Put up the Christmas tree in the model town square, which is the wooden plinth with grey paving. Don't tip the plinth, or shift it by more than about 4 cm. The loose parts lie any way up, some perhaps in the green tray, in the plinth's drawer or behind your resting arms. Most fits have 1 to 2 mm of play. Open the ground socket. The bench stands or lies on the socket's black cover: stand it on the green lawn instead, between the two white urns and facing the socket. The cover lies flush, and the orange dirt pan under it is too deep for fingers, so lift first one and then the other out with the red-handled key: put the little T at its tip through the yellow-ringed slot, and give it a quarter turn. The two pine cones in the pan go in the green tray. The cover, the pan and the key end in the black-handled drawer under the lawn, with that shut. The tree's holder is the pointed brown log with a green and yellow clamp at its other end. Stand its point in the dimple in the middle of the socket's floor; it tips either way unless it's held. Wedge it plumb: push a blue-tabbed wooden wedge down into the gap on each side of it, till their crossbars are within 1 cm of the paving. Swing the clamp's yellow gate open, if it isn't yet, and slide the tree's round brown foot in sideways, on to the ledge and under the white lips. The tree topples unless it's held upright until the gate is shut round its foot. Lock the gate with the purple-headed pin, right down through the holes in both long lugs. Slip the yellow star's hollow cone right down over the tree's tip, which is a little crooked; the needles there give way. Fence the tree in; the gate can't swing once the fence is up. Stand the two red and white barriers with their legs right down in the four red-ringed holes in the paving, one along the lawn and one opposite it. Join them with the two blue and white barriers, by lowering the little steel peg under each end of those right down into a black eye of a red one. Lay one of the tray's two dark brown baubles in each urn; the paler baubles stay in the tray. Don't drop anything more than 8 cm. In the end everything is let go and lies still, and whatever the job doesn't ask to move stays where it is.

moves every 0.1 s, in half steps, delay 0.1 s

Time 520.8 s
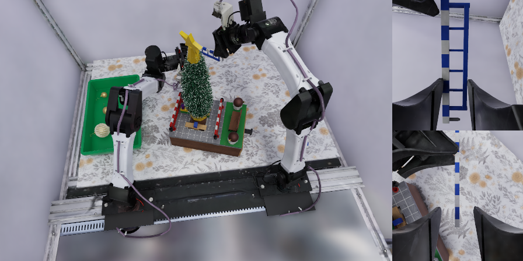C563 R517649415437559550561498579047 L499662425598493520508600495034

R498506502
R486510514502502502500
R477514527505504505500
R466526536505504505500
R455540539
R451548537
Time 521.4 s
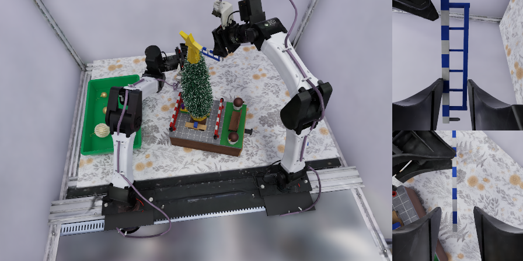C563 R515648417436556553562496578047 L499662425598493520508600495034

R451560539
R466562528490502497500
R480556518488500497500
R486538512492500497500
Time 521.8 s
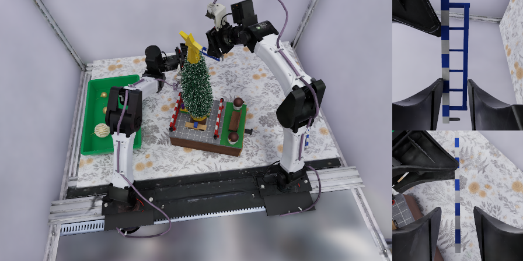C563 R510654420436557552562497578047 L499662425598493520508600495034

R489522509
R489520507
R489520507
R489520507
R489520507
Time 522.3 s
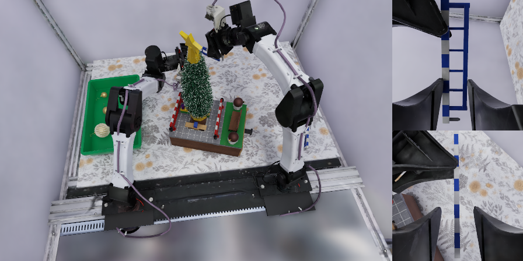C563 R510654420436557552562497578047 L499662425598492520509600496034

R489518507
R494510503
hold
R502492500
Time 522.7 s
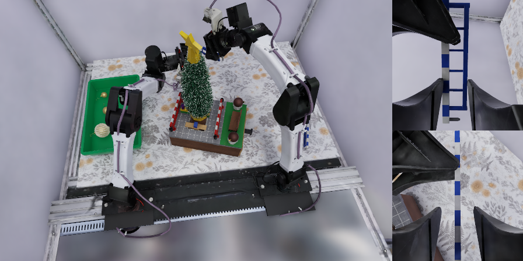C563 R509658421437559550562499579047 L499662425598492520509600496034

R502492500
R502492500
R502492500
R502494500
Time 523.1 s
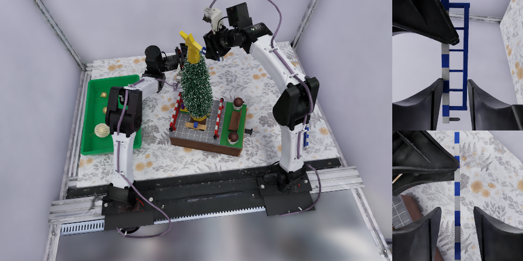C563 R509657421437558551562499579047 L499662425598492520509600496034

hold
hold
hold
R502500498498500500460
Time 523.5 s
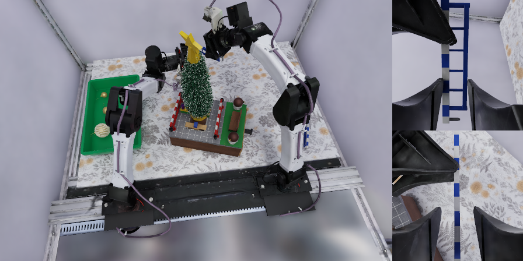C563 R509657421437558551562498579047 L499662425598492520509600495034

R502500498498500500460
R502500498498500500465
R502502500500500500493
R502502500500500500494
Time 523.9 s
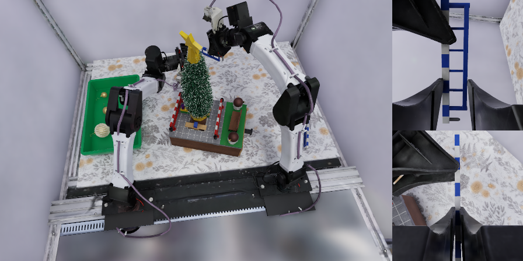C563 R509656421437558551562499579007 L499662425598492520509600495034

R502502500500500500494
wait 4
L500500500500500500520
L500500500500500500520
L500500500500500500519
hold
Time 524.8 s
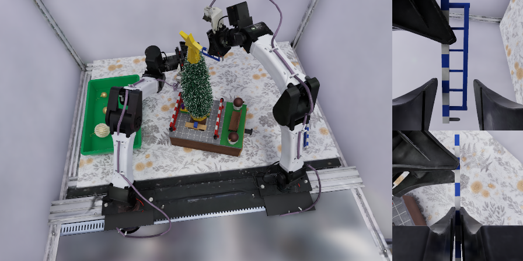C563 R509656421437558551562499579007 L499662425598492520509600495053

hold
hold
hold
R498496500 L484498496502500498500
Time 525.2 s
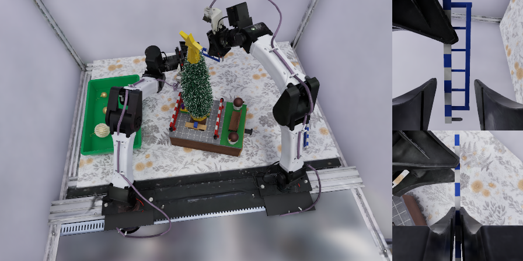C563 R509657420437559551562499579007 L499662425598492520509600495053

R498496500 L469496490504502498500
R500496500 L447500486
R500496502 L425496485502500500500
R500494502 L406492459478490495500
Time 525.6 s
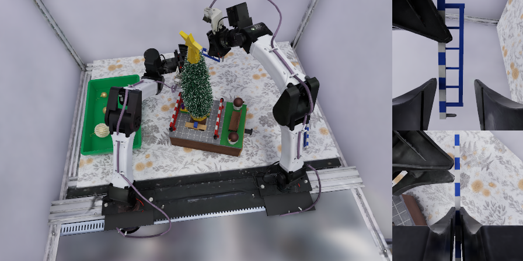C563 R509657420437559550562499579007 L495667424598493519509599493053

R498492500 L402484430455482493500
R498492500 L412464391439478491500
R500492502 L426440376435476490500
R500494502 L428460373421472489500
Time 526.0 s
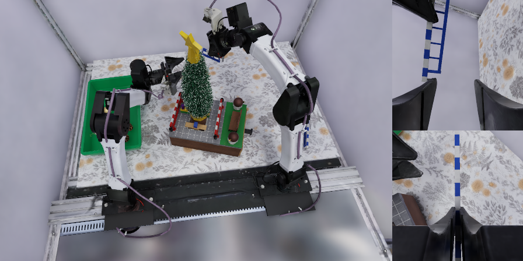C563 R509657420437559550562499579007 L481669409596498528512593467053

R500494502 L424500372403468488500
R498494500 L422534372393466489500
R498494502 L421550368388466491500
R500494502 L424550360390466491500
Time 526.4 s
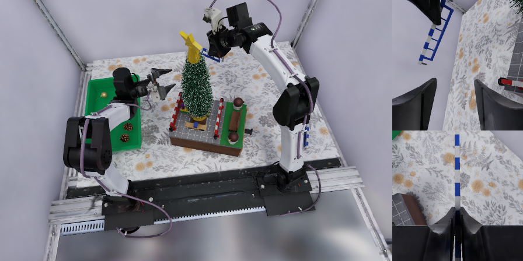C563 R509657420437559550562499579007 L471666388591508540523572434053

R500494502 L425548350390468491500
R491492487507490505494 L432546341391470489500
R481490474513480510494 L437546331389474485500
R477508439515466512494 L444542340401476486500
